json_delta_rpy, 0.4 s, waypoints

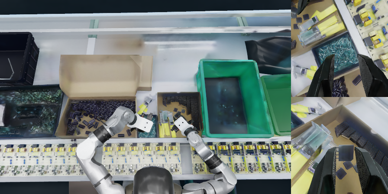R 352 -135 104, 82 38 -43, 54 -75 37, 22. L 277 25 179, -10 -49 -86, -90 42 -13, 30. Camera 78 21 1006, 39 0 -92, -1 -100 -1

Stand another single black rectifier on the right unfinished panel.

{"right": {"position": {"x": -13.1, "y": 24.1, "z": 19.8}, "rotation": {"roll": -11.0, "pitch": -13.6, "yaw": 19.1}, "grip": 0.22}, "left": {"position": {"x": 0.1, "y": -9.0, "z": -6.7}, "rotation": {"roll": -5.2, "pitch": -0.8, "yaw": -6.8}, "grip": 0.36}}
